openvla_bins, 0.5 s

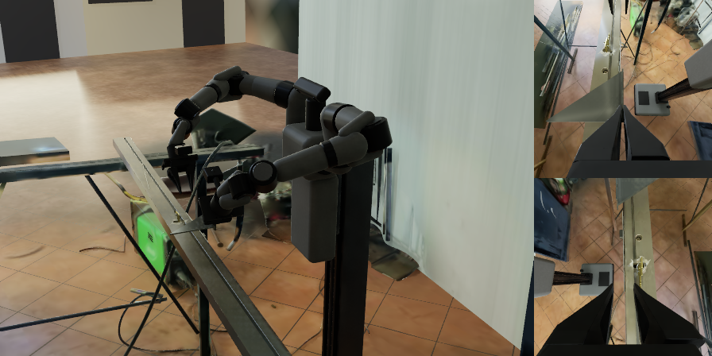R -237 32 1833, 24 94 -25, -93 16 -33, 30. L -137 108 1630, -27 44 85, 92 -13 36, 3. Base. Camera 1817, 0 -94 -34

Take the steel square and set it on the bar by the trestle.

121 134 125 150 126 131 90 149 147 76 127 126 128 0 128 128 128
